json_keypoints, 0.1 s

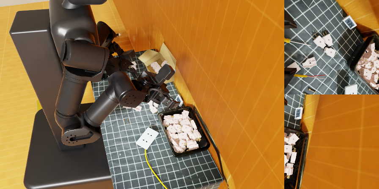R 355 -218 261, 78 15 -60, 17 -99 -3, 105. L 228 57 127, 40 -44 -80, -75 -66 -1, 74. Camera 1 -921 1094, 19 66 -73, 96 -28 0
{"right": {"points": [261.1, -236.2, 333.1, 344.6, -156.6, 262.6, 365.7, -279.3, 259.1]}, "left": {"points": [180.0, 109.4, 223.4, 193.0, 25.7, 126.4, 263.3, 87.6, 127.6]}}

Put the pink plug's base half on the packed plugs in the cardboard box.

{"left": {"points": [176.2, 94.2, 216.7, 186.0, 11.8, 119.0, 255.5, 68.7, 119.3]}}
